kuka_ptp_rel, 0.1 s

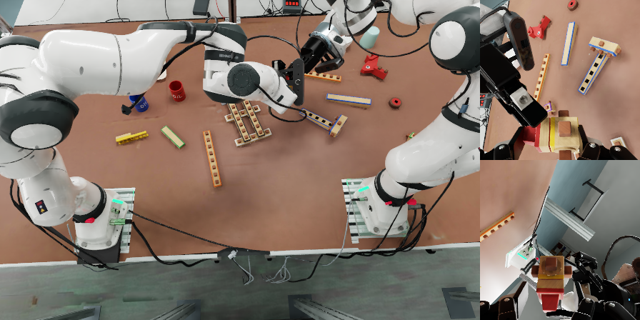R joints 5 15 11 -120 58 79 94, 324 -175 308, -72 66 -20, -52 -32 79, 58. L joints -62 15 -6 -108 49 154 -10, 306 -164 308, 50 -45 -74, -83 -1 -56, 64. Camera -257 11 1030, 39 -1 -92, -5 -100 -1

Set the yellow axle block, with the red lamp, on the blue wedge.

R: PTP_REL {A1 -0.54, A2 0.61, A3 -0.40, A4 1.35, A5 -0.60, A6 -0.85, A7 0.05}
R: GRIP(57.5)
L: GRIP(23.6)
